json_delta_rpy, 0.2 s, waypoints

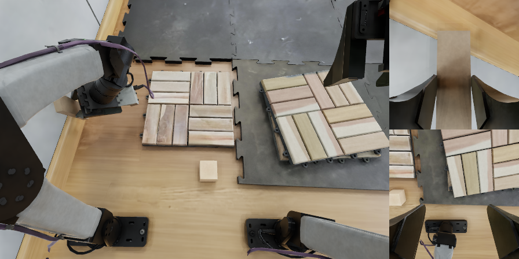R 267 -271 310, 46 0 -89, 0 -100 0, 87. L 317 335 123, 7 66 -75, -89 -30 -35, 47. Camera 58 3 560, 40 1 -92, 1 -100 -1

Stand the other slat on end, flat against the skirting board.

{"right": {"position": {"x": -0.1, "y": 0.1, "z": 0.1}, "rotation": {"roll": 0.0, "pitch": 0.0, "yaw": -0.1}}, "left": {"position": {"x": 7.2, "y": 6.0, "z": -1.2}, "rotation": {"roll": -2.4, "pitch": 11.7, "yaw": -11.8}, "grip": 0.03}}
